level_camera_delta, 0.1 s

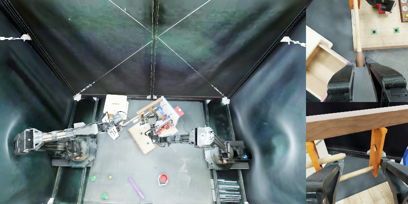R -10 1103 465, -25 14 96, 97 0 25, 61. L -184 1075 347, 49 80 33, 56 -1 -83, 15. Camera 1248, 2 90 44, 100 -2 0

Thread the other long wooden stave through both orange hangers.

R500500500500500500501 L514499511500500500496
